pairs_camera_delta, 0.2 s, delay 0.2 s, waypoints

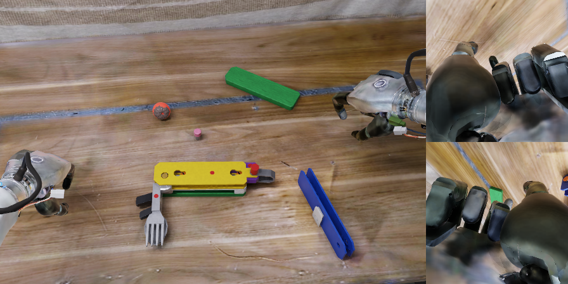R 270 -35 926, -9 40 91, 42 84 -33, 30, tips -11 -139 245, -10 -177 245, 5 -144 145, 30 -140 147, 46 -147 132. L -282 103 892, -11 51 85, -9 -86 50, 28, tips -46 146 233, -45 184 232, -22 150 141, 1 149 140, 15 160 128. Camera 881, 0 -57 -82

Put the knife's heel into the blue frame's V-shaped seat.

R: position x=+0 y=+0 z=+0 rotation rx=+0.2 ry=-0.2 rz=+0.2 grip=+2 thumb thumb_x=+0 thumb_y=+0 thumb_z=+0 index index_x=+0 index_y=+1 index_z=+0 little little_x=+0 little_y=+0 little_z=+0 | L: position x=-52 y=-2 z=+0 rotation rx=+0.3 ry=-3.6 rz=-6.4 grip=-1 thumb thumb_x=+0 thumb_y=+0 thumb_z=+0 index index_x=+0 index_y=-1 index_z=+0
